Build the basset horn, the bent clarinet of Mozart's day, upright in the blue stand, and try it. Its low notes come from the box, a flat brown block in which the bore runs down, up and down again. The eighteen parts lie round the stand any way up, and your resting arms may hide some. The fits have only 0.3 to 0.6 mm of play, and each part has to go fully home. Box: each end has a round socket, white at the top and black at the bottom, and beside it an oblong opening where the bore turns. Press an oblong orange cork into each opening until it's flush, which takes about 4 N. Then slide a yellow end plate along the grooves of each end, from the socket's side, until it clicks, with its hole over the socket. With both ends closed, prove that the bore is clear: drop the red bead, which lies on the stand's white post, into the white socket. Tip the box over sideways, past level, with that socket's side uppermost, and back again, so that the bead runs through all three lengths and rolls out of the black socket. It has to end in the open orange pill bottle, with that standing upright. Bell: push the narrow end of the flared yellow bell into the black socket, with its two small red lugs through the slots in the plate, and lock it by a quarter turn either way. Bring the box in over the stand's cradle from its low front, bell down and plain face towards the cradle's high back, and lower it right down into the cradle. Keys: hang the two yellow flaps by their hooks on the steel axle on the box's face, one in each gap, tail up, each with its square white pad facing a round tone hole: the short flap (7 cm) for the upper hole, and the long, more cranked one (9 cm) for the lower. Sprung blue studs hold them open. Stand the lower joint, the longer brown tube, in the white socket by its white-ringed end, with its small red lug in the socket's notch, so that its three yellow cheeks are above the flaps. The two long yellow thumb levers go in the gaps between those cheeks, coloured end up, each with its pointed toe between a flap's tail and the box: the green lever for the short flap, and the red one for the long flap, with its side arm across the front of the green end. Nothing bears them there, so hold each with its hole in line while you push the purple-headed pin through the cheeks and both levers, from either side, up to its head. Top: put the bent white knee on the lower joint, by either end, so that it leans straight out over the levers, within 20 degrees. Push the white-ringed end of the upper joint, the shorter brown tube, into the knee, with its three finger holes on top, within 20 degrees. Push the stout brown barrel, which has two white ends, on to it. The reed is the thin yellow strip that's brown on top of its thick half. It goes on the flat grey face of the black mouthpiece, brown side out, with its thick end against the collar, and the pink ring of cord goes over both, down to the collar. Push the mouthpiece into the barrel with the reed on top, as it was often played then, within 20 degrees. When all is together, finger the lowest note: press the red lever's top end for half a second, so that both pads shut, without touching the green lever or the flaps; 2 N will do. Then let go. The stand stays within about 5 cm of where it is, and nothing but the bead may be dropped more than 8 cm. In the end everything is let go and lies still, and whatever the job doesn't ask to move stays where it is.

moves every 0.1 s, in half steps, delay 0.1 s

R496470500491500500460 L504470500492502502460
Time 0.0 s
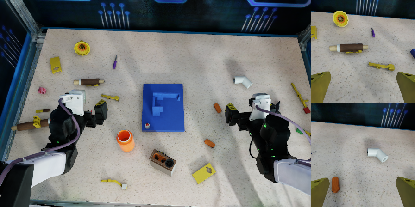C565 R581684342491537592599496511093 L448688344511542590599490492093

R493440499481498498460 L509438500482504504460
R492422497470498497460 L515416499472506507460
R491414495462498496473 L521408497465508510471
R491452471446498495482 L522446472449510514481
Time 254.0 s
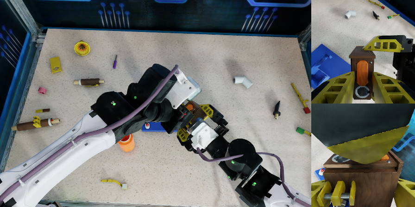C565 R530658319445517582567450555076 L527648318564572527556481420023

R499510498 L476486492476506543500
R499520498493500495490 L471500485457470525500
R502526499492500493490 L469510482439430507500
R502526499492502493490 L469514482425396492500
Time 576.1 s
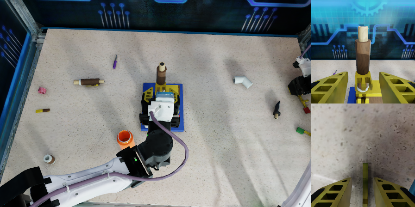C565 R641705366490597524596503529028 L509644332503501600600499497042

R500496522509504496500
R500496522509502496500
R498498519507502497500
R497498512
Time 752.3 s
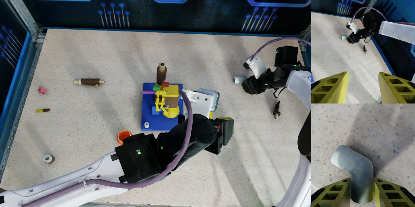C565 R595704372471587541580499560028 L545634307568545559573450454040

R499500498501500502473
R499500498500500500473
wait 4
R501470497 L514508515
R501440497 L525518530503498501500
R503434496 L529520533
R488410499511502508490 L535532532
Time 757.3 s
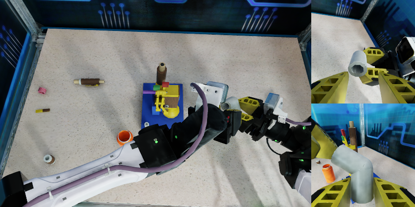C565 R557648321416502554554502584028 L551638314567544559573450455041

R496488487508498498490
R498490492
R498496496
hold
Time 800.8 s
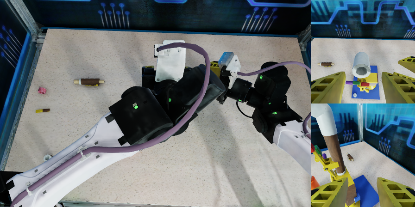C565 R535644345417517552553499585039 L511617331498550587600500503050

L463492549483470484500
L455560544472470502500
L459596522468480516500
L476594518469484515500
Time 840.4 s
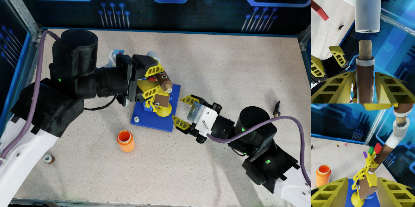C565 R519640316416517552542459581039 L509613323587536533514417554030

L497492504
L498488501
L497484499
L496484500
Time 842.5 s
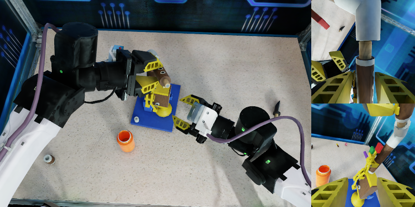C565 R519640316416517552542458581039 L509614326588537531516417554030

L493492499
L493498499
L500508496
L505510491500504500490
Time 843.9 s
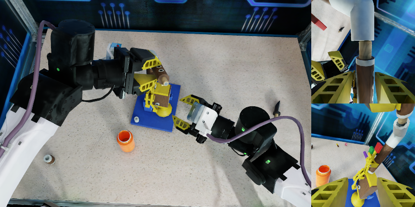C565 R519640316416517552542458581039 L508613326587537532516417553030

L505506493
L507508492
L509506491
L510506493
L505506497
L503508501
L502506499
L505506497
L505506497
L505506497
L505506497
L505508497
L504506498
L504506500
L503508501
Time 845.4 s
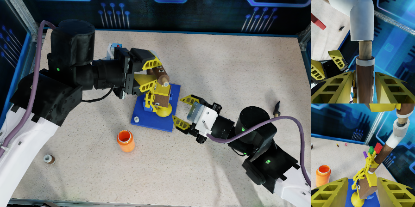C565 R519640316416517552542458581039 L508613326588537531516417553030

L503508501
L503508501
L501506502
hold
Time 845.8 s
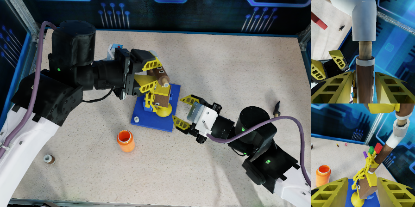C565 R519640316416517552542458581039 L508613326588537530516417554030

hold
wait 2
L498502505503494492490
L494506510503492483490
L492506511502488481490
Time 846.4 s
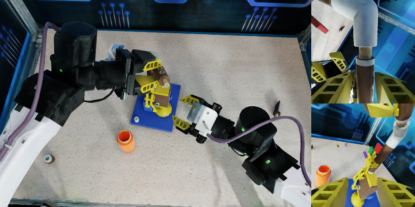C565 R519640316416517552542458581039 L509615327588535531515416552030

L487500506498486481490
L486502509495486485490
L486504511494486487490
L486506513493488490490
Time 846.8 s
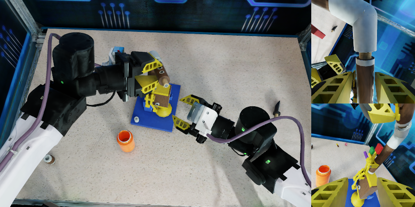C565 R519640316416517552542458581039 L509615328590526534506413549030

L486508513492488493490
L485510514490490498490
L485512514491492500490
L485514514489494505490
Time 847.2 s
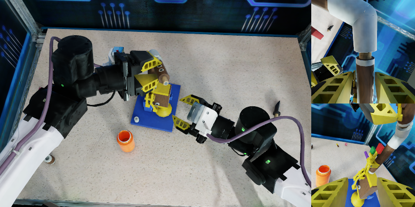C565 R519640316416517552542458581039 L509615329591522536502413549030

L485516516488496508490
L487516515488498512490
L487516515488500517490
L487518511488502521490
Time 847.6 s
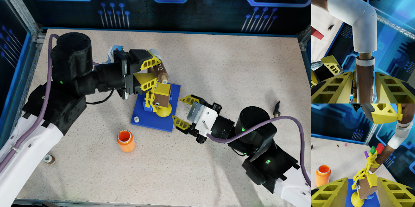C565 R519640316416517552542458581039 L508615329591523534504413550030

L486518509489502523490
L487516506492500520490
L489514505494500514490
L490514503494498510490
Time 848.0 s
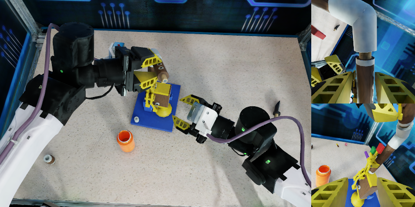C565 R519640316416517552542458581039 L508615329591530530511415551030

L494510501495498507490
L493510503495496507490
L493510503492496506490
L493510503492496506490
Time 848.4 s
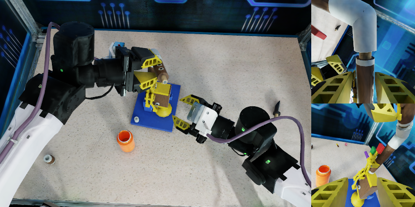C565 R519640316416517552542458581039 L508615329591531530512414550030

L493510503492496506490
L493510503492496506490
L493510503492496506490
L493510503494496505490
L493510503494496505490
L493508503495496504490
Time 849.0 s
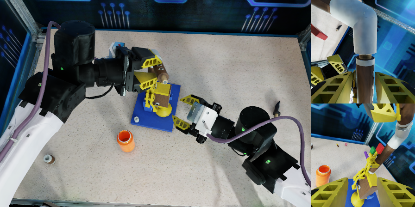C565 R519640316416517552542458581039 L508616329590532529514416552030

L494502501
L497500499
hold
hold
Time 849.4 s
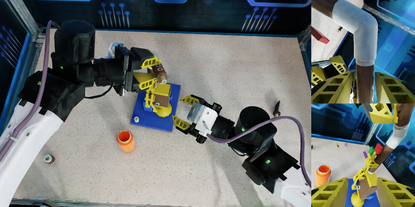C565 R519640316416517552542458581039 L508616329589534529515417553030

hold
L497500499499504498490
L496500500499510498490
L491502500500518500490
L490504498500526500490
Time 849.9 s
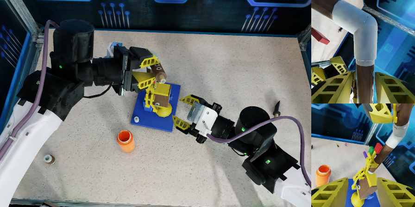C565 R519640316416517552542458581039 L507616330589535529515417553030

L488504494500534500490
L489506490500538500490
L489506487500540500490
L487508486502540499490
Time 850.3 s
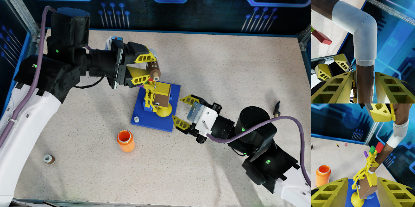C565 R519640316416517552542458581039 L505616331592535517522417551030

L487508486502538499490
L487508486501538497490
L489508487501530497490
L491508486501526497490
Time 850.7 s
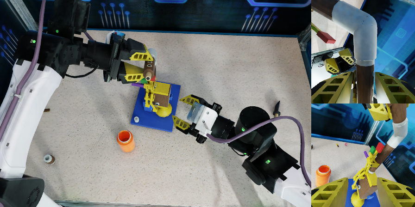C565 R519640316416517552542458581039 L503616331593536501531418548030

L495506485500518496490
L498504487499512494490
L499504489497508495490
L501502493497506495490
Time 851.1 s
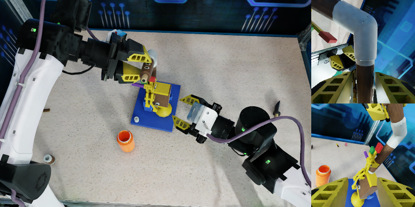C565 R519640316416517552542458581039 L502616330593537495535417544030

L502502495497504495490
L501500497497504495490
L501500497496504495490
L501502497496504495490
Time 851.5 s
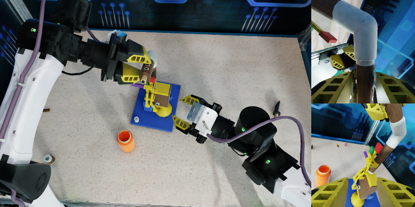C565 R519640316416517552542458581039 L501616329593536494535417543030

hold
hold
hold
hold
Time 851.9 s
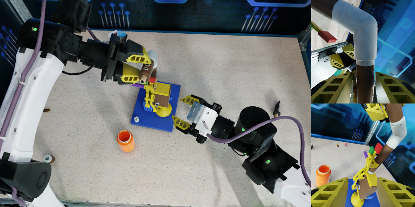C565 R519640316416517552542458581039 L502616329594534493534416543030

hold
L501500502501498502522
L501500502504496505522
L501500502504496505519
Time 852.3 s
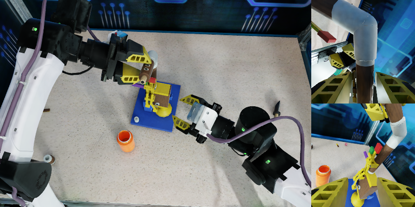C565 R519640316416517552542458581039 L502616329594534493534416543040

L500500500503496505500
L491496500
L480490501
L469484500
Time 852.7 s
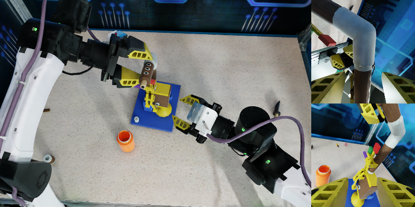C565 R519640316416517552542458581039 L501617329593535493535417544050

L462480500509498500500
L465482497509500500500
L474484492509502500500
L480482492510504497500
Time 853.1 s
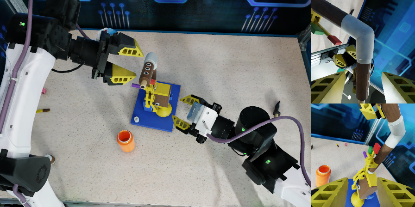C565 R519640316416517552542458581039 L496615331593537496535417544050

L482482491510504497500
L481482493508502498500
L481480493509502496500
L485482492507502497500
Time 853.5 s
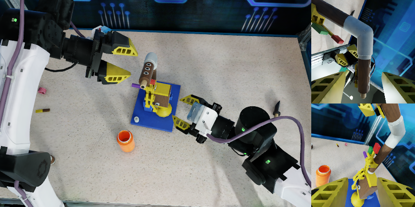C565 R519640316416517552542458581039 L493615331593538497535416541050

L491484491507504497500
L497482493506504495500
L499484494505504496500
L499486494503502496500
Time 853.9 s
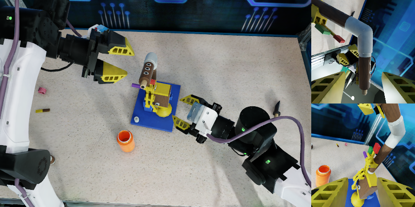C565 R519640316416517552542458581039 L491614331592538497536416540050

L501486493502502495500
L500486491
L500486491
L498488492
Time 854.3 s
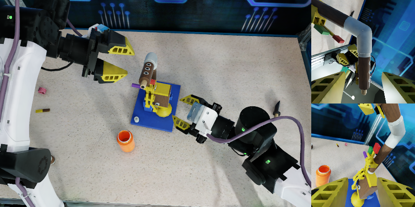C565 R519640316416517552542458581039 L491614331593537497535415539050

L498490492
L499492494
L501494493
L501498493
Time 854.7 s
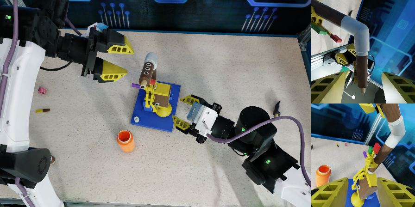C565 R519640316416517552542458581039 L491613331593536497534414538050

L499500494
L499500494
L499500494
L499500494
L499500494
L499500494
L499500494
L499500494
L499500494
R513508527489508496500 L478518500499494507500
R524518555479518493500 L454534506502488514500
R524520555476518492500 L452538506501488515500
R531528565469522491500 L445550506503484525500
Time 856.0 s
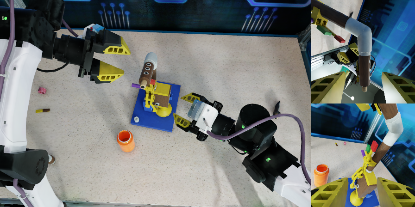C565 R521641319418519554544460580039 L488614331593537499534415540050

R535536563464524491500 L444564505504484531500
R534538561464526491500 L446566504503486534500
R540542561463528491500 L438568510508486536500
R544544559461528492500 L433572512509486538500
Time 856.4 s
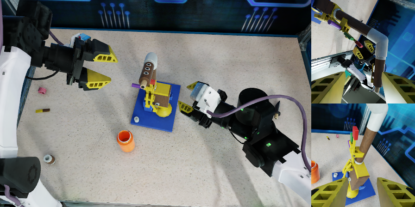C565 R525644328425528559550467580039 L480621331588547505540420545050

R545542556463528491500 L434574510509486538500
R548542554463528491500 L429572510510486540500
R549544552463528491500 L427570511514486542500
R550544549463528493500 L429568514515488541500
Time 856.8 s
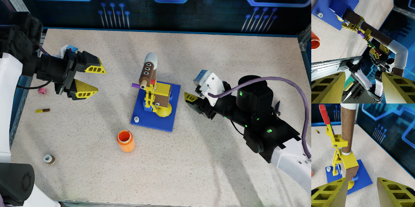C565 R531648336433539563559475577039 L471631328580559508547429553050

R554546547463528493500 L426570516516488543500
R557548544462528494500 L422572518518490542500
R558546541462528494500 L419572521521490543500
R558546537462530494500 L417570522522490545500
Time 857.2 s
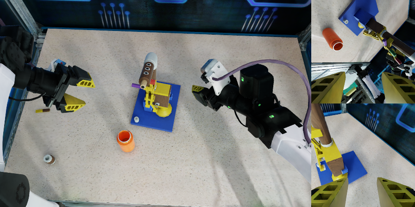C565 R538652344442549565567483572039 L462640323570571508554440560050

R560548533462530494500 L415570521522492545500
R561548530462530494500 L415568521520492546500
R565550529462530494500 L413568517518492547500
R568550525462530494500 L411570514516492548500
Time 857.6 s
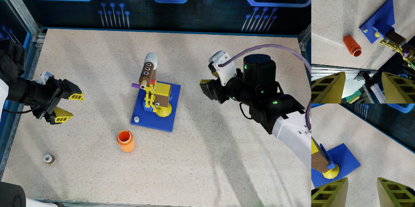C565 R546656350452559565576491564039 L453649318558581508559451564050

R566550522462530496500 L412568511516492548500
R568550516462530496500 L409566508516492548500
R569552514462530496500 L408566507514494549500
R568550512462530496500 L409566504514494549500
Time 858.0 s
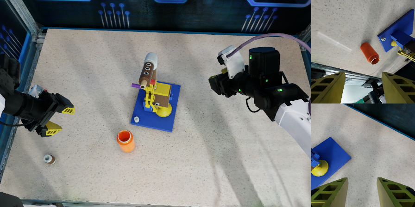C565 R555661354461567563584497555039 L444658312545589506563463569050

R571550508460530495500 L410566501512494548500
R571550506460532495500 L408564498510494548500
R572550501461532497500 L408562498510496548500
R573552496461532497500 L408562493508496549500
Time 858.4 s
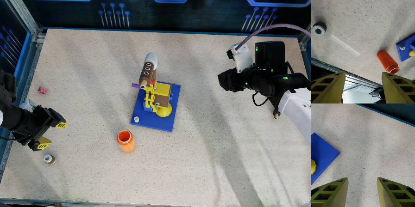C565 R564665358471576559590501544039 L435666304532595502564476573050

R573552491458532496500 L408562489506496550500
R573550489461530497500 L411558490506496548500
R579552484456534497500 L413560489506496548500
R588558480454536496500 L412562487506498548500
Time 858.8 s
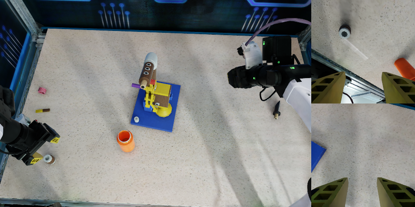C565 R574670359479583552595505531039 L428674295520598496565489576050

R571550477459530498500 L425550501507500543500
R574552469456532497500 L434548520513500536500
R577552463454534498500 L445554538517502530500
R564544467459528498500 L451548541517502525500
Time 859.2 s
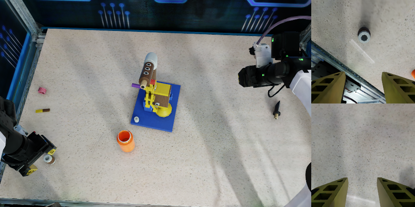C565 R584674359487589543598507516039 L424681289512599492565499576050

R572548461457532498500 L454534542518502524500
R577550452453534498500 L455520544518500524500
R561542455459528498500 L457518541516500523500
R569546449454532498500 L459518535515500522500
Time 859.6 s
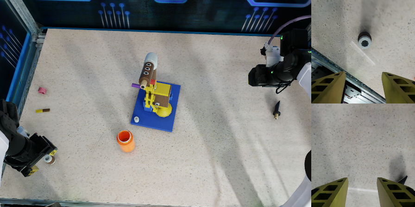C565 R595678359493594534600507502039 L423684290510599493565499576050

R572548438451534499500 L459518535515500522500
R559540447457528498500 L464514535514500520500
R569544436453532498500 L468508535514500515500
R567542428451534499500 L476504534512500512500
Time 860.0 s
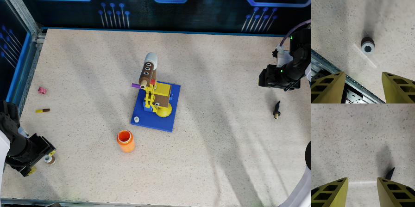C565 R604681357497597524599506488039 L421686290505600494565501576050

R553536435456528501500 L484504527511500508500
R553538430454528502500 L490504520509500505500
R546534429456526501500 L495502513
R541532434456524501500 L499502507
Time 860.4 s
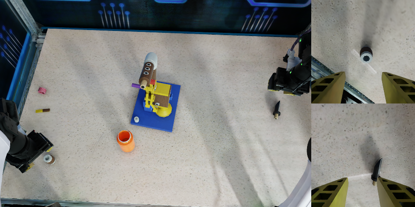C565 R613684353500599513597503475039 L418686293500600499565501576050

R537530433459522502500
R524526440463516502500
R513528445468512502500
R505530451472508502500
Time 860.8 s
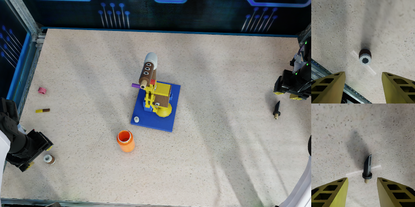C565 R618687350501600505595501468039 L418686294500600500565500576050

R503534456475506503500
R502540457475506503500
R502546457475506503500
R502552457475506503500
R503548461477506502500
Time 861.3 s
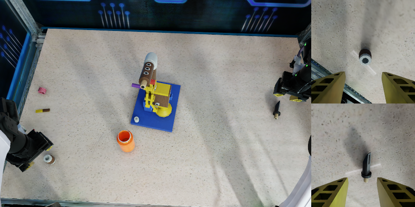C565 R618688349500600503594501467039 L418686294500600500565500576050

R504542462479506501500
R505536464479506501500
R505532464479506501500
R505530464479506501500
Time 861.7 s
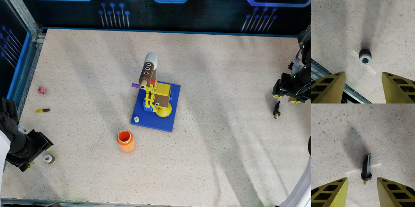C565 R618690349500600503594500467039 L418686294500600500565500576050

R504530462479506501500
R503526465479506503500
R500518467481504502500
R498508472486502502500
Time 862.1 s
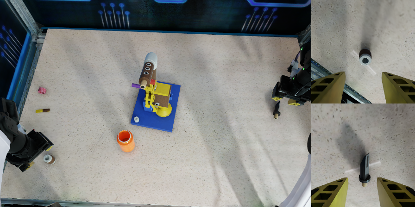C565 R619693347500600498594499465039 L418686294500600500565500576050

R496500482492502502500
R497496490
R498496496
R499496498
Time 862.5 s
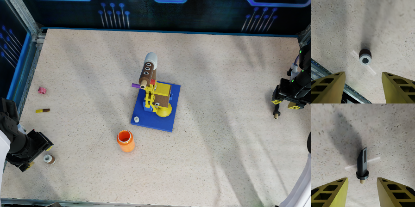C565 R619694344500600493593498464039 L418686294500600500565500576050

hold
R499496503
R499496503
R499496503
R499496503
R499496503
R499496503
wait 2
R501508502 L503512501
R499518503 L504524500
R497528504 L505536502
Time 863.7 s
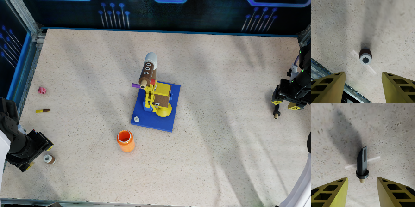C565 R619694344499600492593498464039 L418687294500600499565501576050

R496532511 L506540508
R500524518505498497500 L502528517505500502500
R501526520508498498500 L499524521508498503500
R500528518508498498500 L497522521509498505500
